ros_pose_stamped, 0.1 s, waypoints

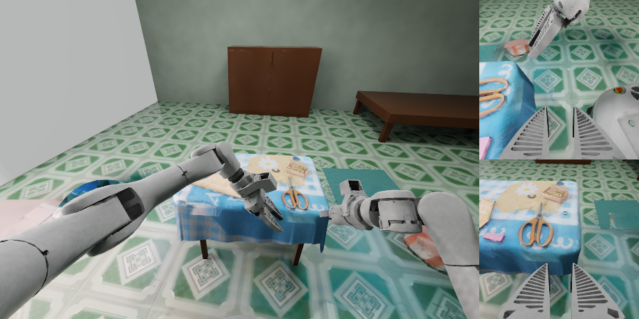R 542 -312 84, 64 -2 -77, -3 -100 0, 41. L 509 -121 75, -14 -62 -77, -98 22 0, 46. Base. Camera 41 22 649, 84 0 -54, 0 -100 0
right_pose: {position: {x: 0.5416, y: -0.3121, z: 0.0838}, orientation: {x: 0.940, y: -0.013, z: 0.340, w: 0.004}}
right_gripper: {position: 0.0414}
left_pose: {position: {x: 0.5093, y: -0.1214, z: 0.0750}, orientation: {x: 0.588, y: -0.734, z: 0.213, w: 0.266}}
left_gripper: {position: 0.0463}
base: {forward: 0.0000, left: 0.0000, turn_left: 0.000}

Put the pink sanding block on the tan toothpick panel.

right_pose: {position: {x: 0.5416, y: -0.3120, z: 0.0838}, orientation: {x: 0.940, y: -0.013, z: 0.340, w: 0.002}}
right_gripper: {position: 0.0412}
left_pose: {position: {x: 0.5091, y: -0.1214, z: 0.0744}, orientation: {x: 0.590, y: -0.732, z: 0.213, w: 0.267}}
left_gripper: {position: 0.0471}
base: {forward: 0.0084, left: 0.0033, turn_left: 0.000}
